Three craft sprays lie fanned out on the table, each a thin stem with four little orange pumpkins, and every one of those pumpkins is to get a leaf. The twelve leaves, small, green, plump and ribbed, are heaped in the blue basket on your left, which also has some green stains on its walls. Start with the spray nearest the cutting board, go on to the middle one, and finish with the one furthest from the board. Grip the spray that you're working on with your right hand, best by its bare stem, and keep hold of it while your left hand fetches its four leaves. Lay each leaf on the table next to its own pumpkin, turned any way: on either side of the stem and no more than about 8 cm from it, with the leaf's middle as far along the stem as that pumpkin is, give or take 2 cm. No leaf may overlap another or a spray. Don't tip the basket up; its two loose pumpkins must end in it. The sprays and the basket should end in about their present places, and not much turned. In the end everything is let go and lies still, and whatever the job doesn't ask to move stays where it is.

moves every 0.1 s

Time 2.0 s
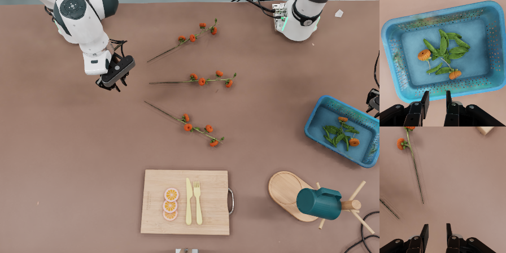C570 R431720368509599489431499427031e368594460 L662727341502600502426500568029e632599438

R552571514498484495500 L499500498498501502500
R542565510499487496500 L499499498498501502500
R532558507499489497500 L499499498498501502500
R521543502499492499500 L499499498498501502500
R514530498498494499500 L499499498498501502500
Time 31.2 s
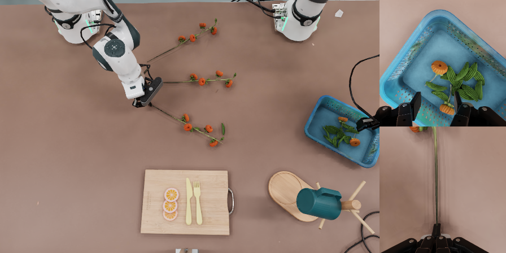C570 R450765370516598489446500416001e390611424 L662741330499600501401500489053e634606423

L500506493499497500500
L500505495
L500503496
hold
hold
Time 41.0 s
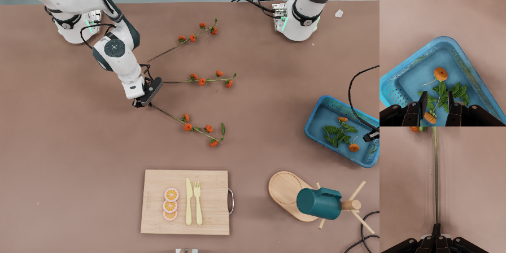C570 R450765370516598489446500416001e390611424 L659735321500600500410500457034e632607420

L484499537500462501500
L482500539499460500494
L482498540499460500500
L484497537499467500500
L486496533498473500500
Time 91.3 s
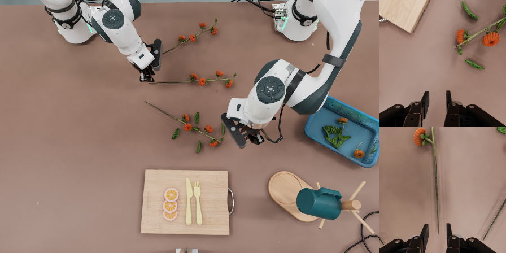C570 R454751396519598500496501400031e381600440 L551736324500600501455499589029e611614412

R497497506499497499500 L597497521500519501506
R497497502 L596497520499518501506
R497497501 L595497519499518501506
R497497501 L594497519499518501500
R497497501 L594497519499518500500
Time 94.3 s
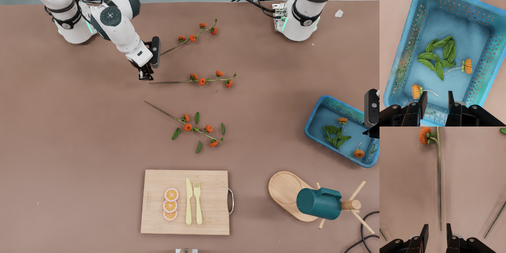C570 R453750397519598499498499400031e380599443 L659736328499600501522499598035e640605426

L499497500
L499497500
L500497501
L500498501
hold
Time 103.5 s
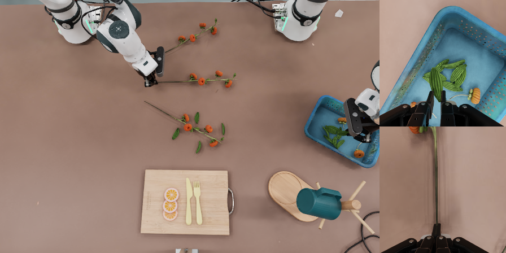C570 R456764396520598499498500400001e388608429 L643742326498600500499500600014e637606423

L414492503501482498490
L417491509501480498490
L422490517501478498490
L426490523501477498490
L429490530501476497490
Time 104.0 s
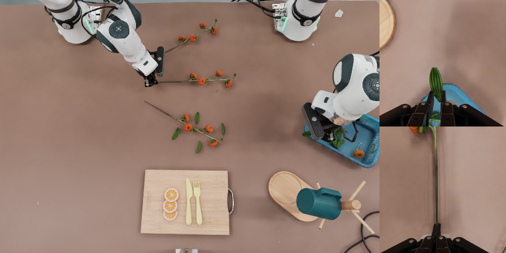C570 R456764396520598499498500400001e388608430 L610740328497600501475499597014e628605424

L431491536500476497490
L434491542500475498490
L437491547500474498490
L442491553499474498490
L446491557499474498490
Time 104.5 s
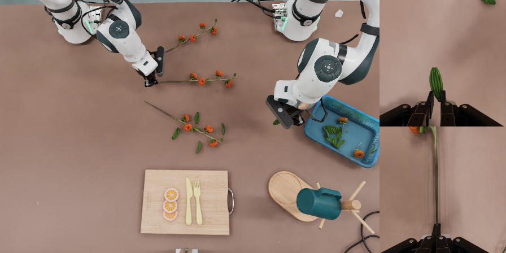C570 R456764396520598499498500400001e388608430 L582739343498600502447497585014e620601431

L450491562499474498490
L454491566499473498490
L459491569499474498490
L463491572498474498490
L467491574498475498490
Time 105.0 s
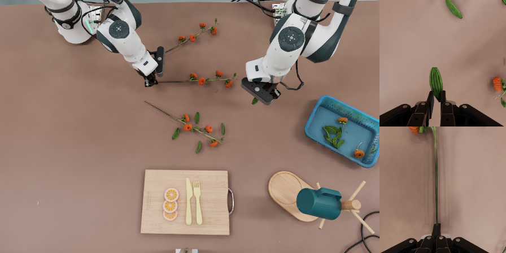C570 R456764396520598499498500400001e388608430 L562737368498600503423496564014e614597444

L470492576497476498490
L472492577497477498490
L472493577497478498490
L474498574497480498490
L475503570496481498490
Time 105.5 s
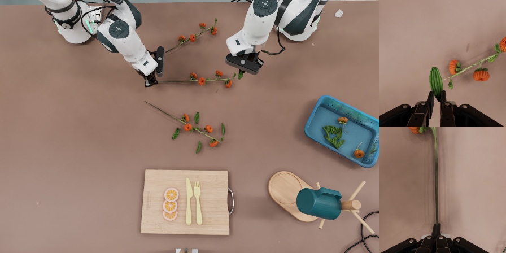C570 R456764396520598499498500400001e388608429 L549737397498600504409497541014e611595460

L478512560496484498490
L481520551497487499490
L486529538498491499490
L489535528499494500490
L491537519500496500490
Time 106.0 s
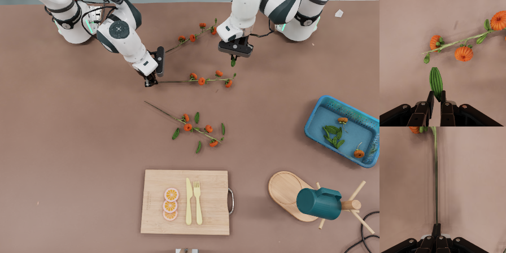C570 R456764396520598499498500400001e388608429 L543745414500600498404501529014e609596463

L491538512
L491535508503499501490
L491532507504499502490
L491529506503499502490
L491526503
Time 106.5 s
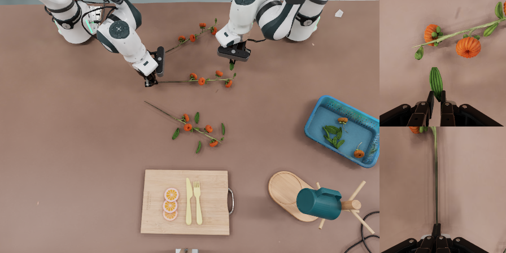C570 R456764396520598499498500400001e388608429 L543756416500600499404500528014e607598446

L491523502
L490521503
L491518502
L492516502
L493513501
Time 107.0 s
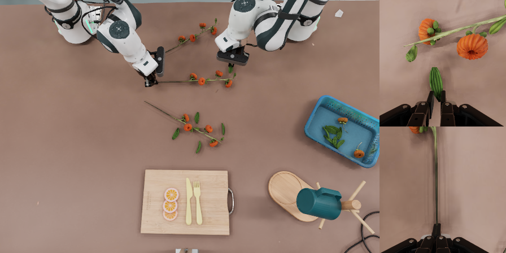C570 R456764396520598499498500400001e388608429 L543762417499600500404499528014e604601436

L493510500
L494507500
L494505500
L494504500
L495504500
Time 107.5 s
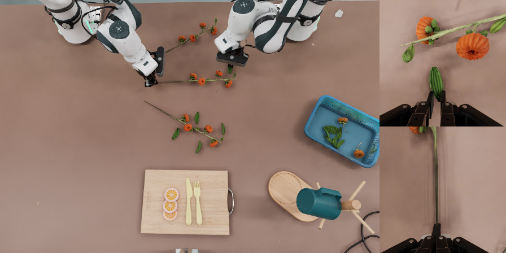C570 R456764396520598499498500400001e388608429 L542763417499600501404499528014e604602434

L495504500
L495504500
L496503501
L498502500
hold
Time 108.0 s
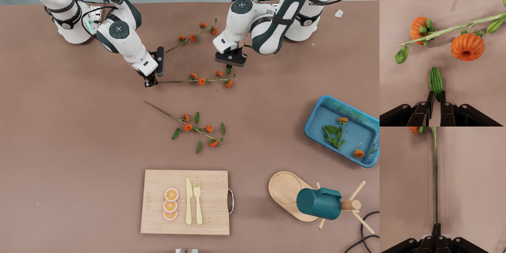C570 R456764396520598499498500400001e388608429 L541764417499600500404499528014e602603432

hold
hold
hold
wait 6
L501498500500500500514
L501498500500500500513
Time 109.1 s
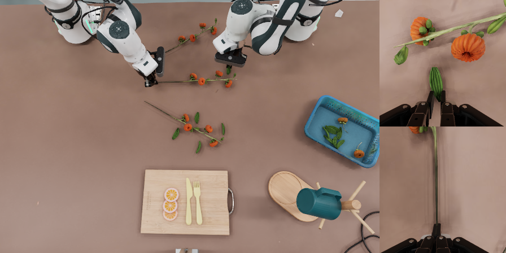C570 R456764396520598499498500400001e388608429 L541764417499600500404499528018e602604432

L501498500500500500514
L501498500500500500506
hold
hold
hold
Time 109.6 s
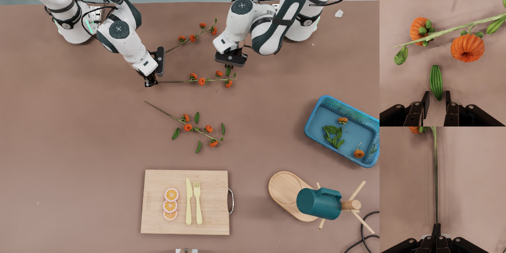C570 R456764396520598499498500400001e388608429 L541764417499600500404499528028e603603432

hold
hold
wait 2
L502494501
L502489501
L503482500
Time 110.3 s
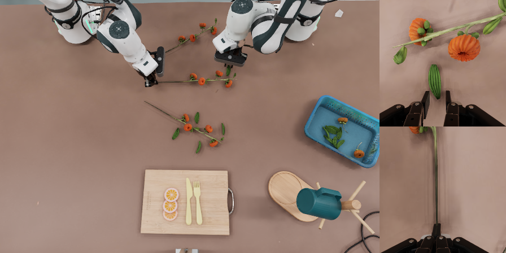C570 R456764396520598499498500400001e388608429 L540763417498600501404498528028e603603433

L504478499
L506473497
L507469497
L508467496498501498500
L508466495497501498500
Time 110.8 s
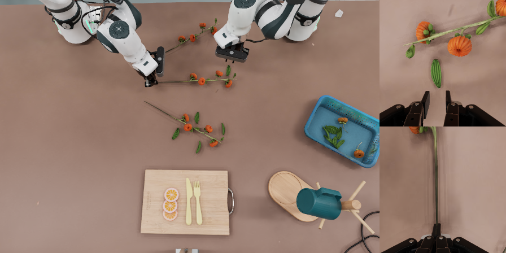C570 R456764396520598499498500400001e388608429 L541753418498600504404497527028e607598448

L511463491496502498500
L513461489496504499500
L519459486496506499500
L523458483497508500500
L537463475498511501500
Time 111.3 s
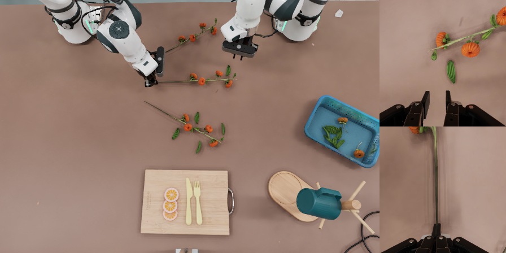C570 R456764396520598499498500400001e388608429 L547742413500600501405500532028e610596471

L549469469499514501500
L561480464500518501500
L567489461501520501500
L568495460501523501500
L569498457501524500500
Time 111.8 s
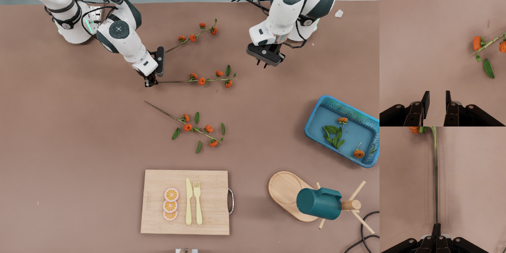C570 R456764396520598499498500400001e388608429 L570735399499600500415499552028e617596481

L570499453501526499500
L569500450500527499500
L567501448500528499500
L565504446501528499500
L563506443502528499500
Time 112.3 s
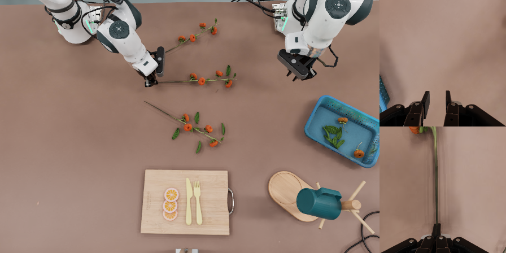C570 R456764396520598499498500400001e388608429 L600732381499600498440501580028e620595475

L562508439502528499500
L563510436503528499500
L565512434503528498500
L567513432503527498500
L569514431503526498500
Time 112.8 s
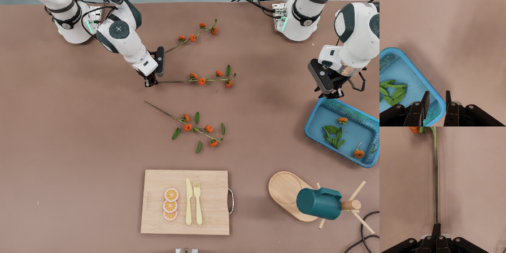C570 R456764396520598499498500400001e388608429 L620731363497600497468502595028e623594460

L571514431503525497500
L573515431504524497500
L573515432505522496500
L572516433505520496500
L564517440505516497500
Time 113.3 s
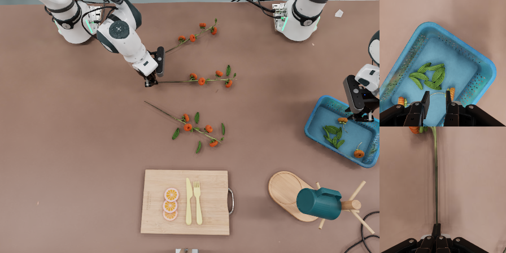C570 R456764396520598499498500400001e388608429 L646731338497600496499504600028e629598439

L557518447505513497500
L545518459505508497500
L535517469504505497500
L525516479504503498500
L520514487504502498500
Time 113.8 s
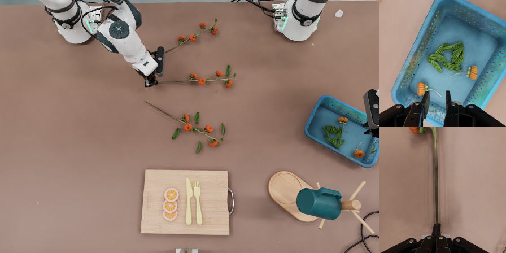C570 R456764396520598499498500400001e388608429 L657732326498600497508503600028e633603427

L516513493504501498500
L514513495504501498500
L512514497504501498500
L512514497504500498500
L512514497504500498500
L512514497504500498500
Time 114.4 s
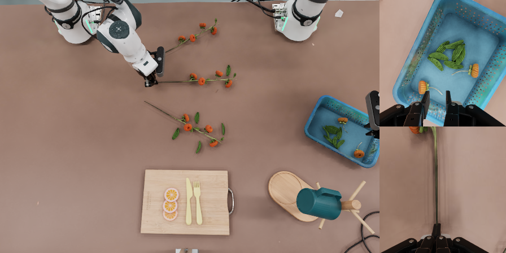C570 R456764396520598499498500400001e388608429 L658732325498600498509503600028e633604426

L511514497504500498500
L509512497503501498500
L505508498
L501503499
L499498501
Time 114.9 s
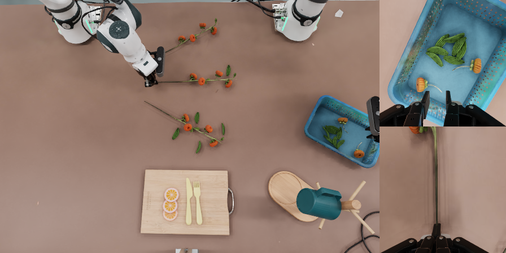C570 R456764396520598499498500400001e388608429 L661736324499600501510499600028e635606421

L498495502
L498495503
L498496503
L499496504
L499496504
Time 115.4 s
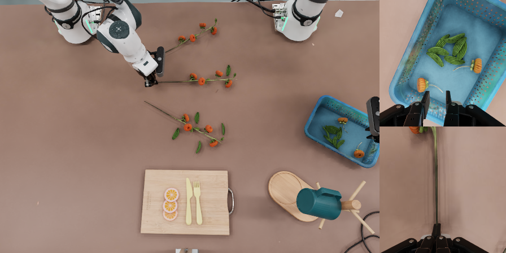C570 R456764396520598499498500400001e388608429 L661736323499600501510499599028e634606421

L499497504
L499498504
L498500504
L499501504
L499501502
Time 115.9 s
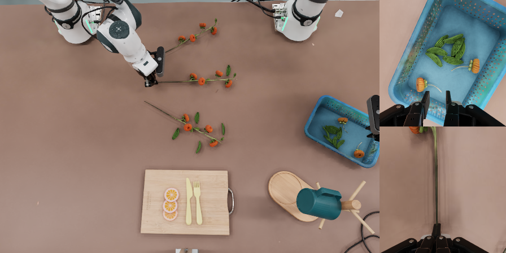C570 R456764396520598499498500400001e388608429 L661735324499600501510499600028e634606422

hold
hold
hold
hold
hold
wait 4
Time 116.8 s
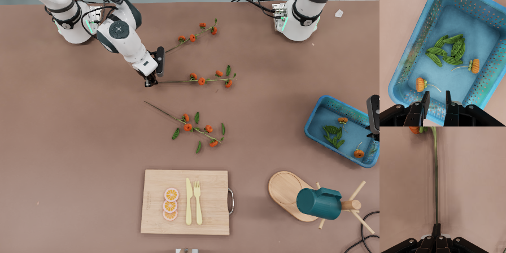C570 R456764396520598499498500400001e388608429 L661735324499600501509499600028e634606423

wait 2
L496506500500496500500
L493511500500492500500
L487520501500481500494
L483529501500471500494
L484535500501470500494
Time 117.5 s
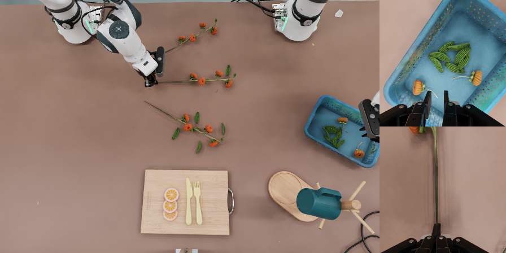C570 R456764396520598499498500400001e388608429 L658738325500600500493500600022e633606422

L488539499501471500500
L494545497501481500500
L499550497500489500500
L501549497500495501500
L502546497
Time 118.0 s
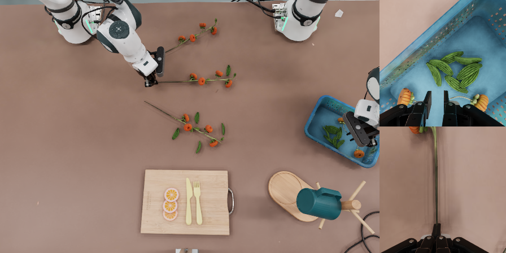C570 R456764396520598499498500400001e388608429 L654753326501600500470500595022e633611415

L502537497
L501530496
L501522494
L501518493
L501514493
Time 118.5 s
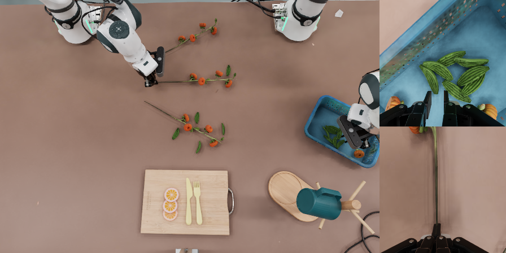C570 R456764396520598499498500400001e388608429 L654762327502600500470500595022e633615410

L501513493
L501511492500498502500
L501509492500498502500
L501508492500498502500
L501508492500498502500
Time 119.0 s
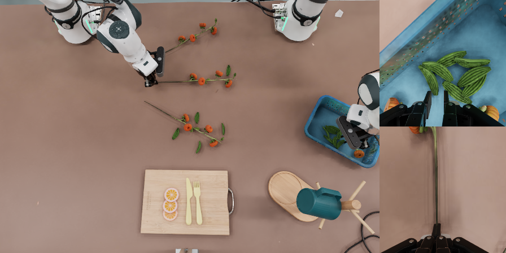C570 R456764396520598499498500400001e388608429 L654763327502600500470500595022e633615409

L500508493500498502500
L500507494500498502500
L500506495
L500503497
hold
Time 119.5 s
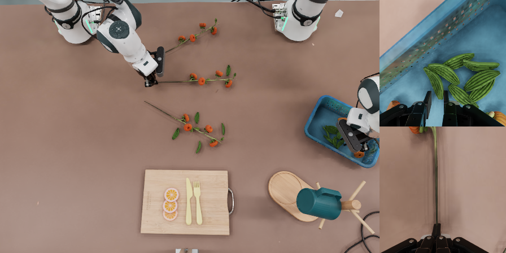C570 R456764396520598499498500400001e388608429 L654765325501600500468500595022e634617407

hold
L499497502
L499498502
L499498502
L499498502
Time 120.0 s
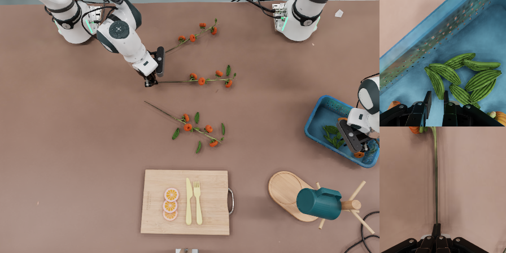C570 R456764396520598499498500400001e388608429 L654765324500600500468500595022e634618407

L499498502
L499498502
L499498502
L499498502501500501478
L499497502501500501478
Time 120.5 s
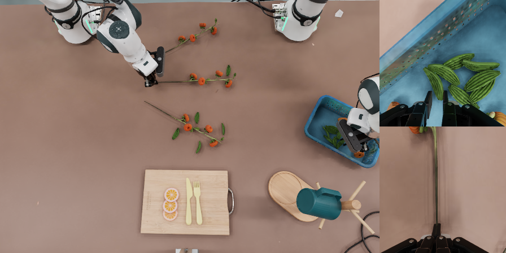C570 R456764396520598499498500400001e388608429 L654765325500600500469499595020e634618407

L500497501500500500480
L500498500500500500487
L500489500500500500487
L500481501500500500487
L500461501
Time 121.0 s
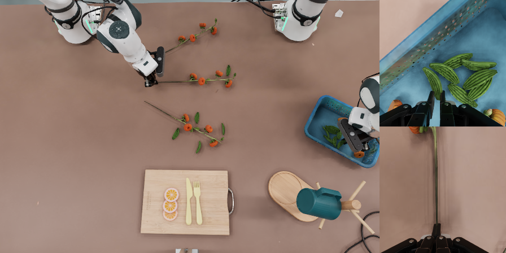C570 R456764396520598499498500400001e388608429 L654762324499600501469499595013e634616409

L501445501
L501443502
L502447503
L503464505
L503480506
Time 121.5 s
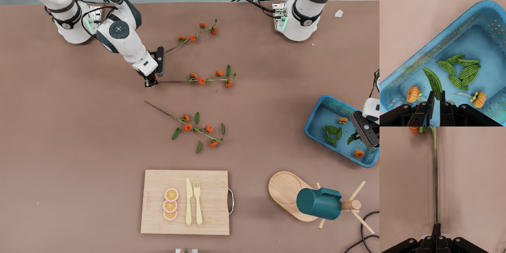C570 R456764396520598499498500400001e388608429 L653743323497600500469499595013e633608418

L504494506
L504502506
L504504506
L505504505
L505503504
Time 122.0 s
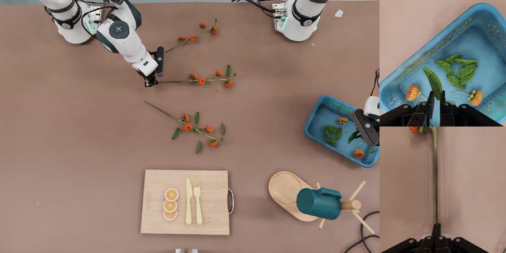C570 R456764396520598499498500400001e388608429 L653742324497600501469499595013e632608419

L505502503
L505502502
L504501501
L503500500
L502500499
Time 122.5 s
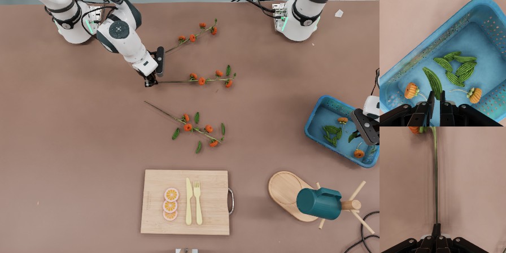C570 R456764396520598499498500400001e388608429 L654743325499600501469498595013e633608419

hold
hold
hold
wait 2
L491499500
L482498500
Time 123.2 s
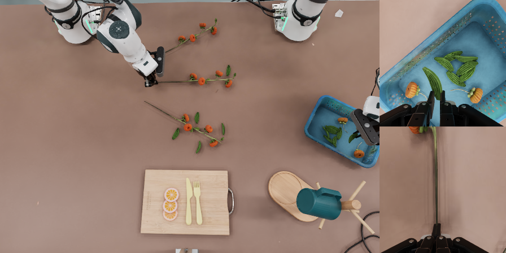C570 R456764396520598499498500400001e388608429 L654743325499600501468499595013e632607419

L459496501500497500490
L439494502500494500490
L421493505500489500490
L411492508500486500490
L411491513499483500490
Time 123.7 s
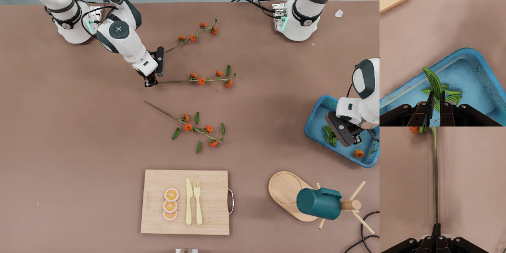C570 R456764396520598499498500400001e388608429 L630742326500600501457499590013e626606422

L413491516499480500490
L418491520499478501490
L421492523500477501490
L423492526500476500490
L424492528500476500490
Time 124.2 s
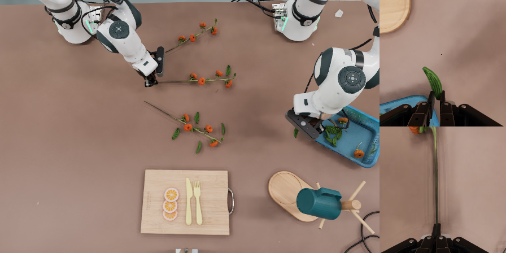C570 R456764396520598499498500400001e388608429 L597739333500600501432500574013e618603427

L425493532500475500490
L426493535500475501490
L429493539500475500490
L431493541500475500490
L433493545500475500490
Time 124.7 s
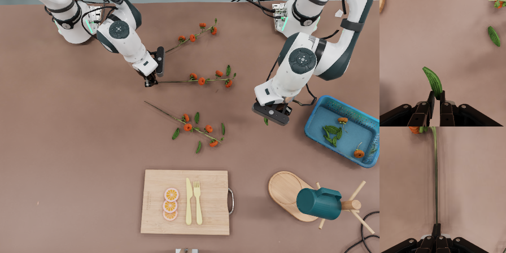C570 R456764396520598499498500400001e388608429 L568738348500600501412500547013e612601433

L434493548500475501490
L437493553500476500490
L438493556500477500490
L440495559500479500490
L442497561500480500490
